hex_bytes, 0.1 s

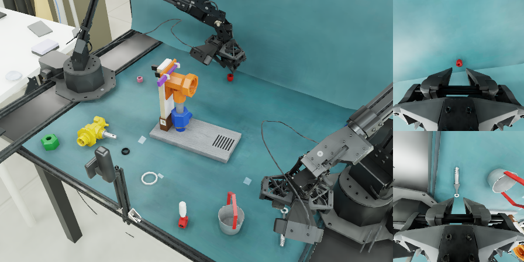R 210 734 511, -5 98 21, -98 -9 20, 27. L 109 731 1102, 20 96 18, -67 0 75, 40. Camera 796, 0 69 73, 100 0 0

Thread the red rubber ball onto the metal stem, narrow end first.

7F97ED84A7F48138079DD8008008008008008006B9
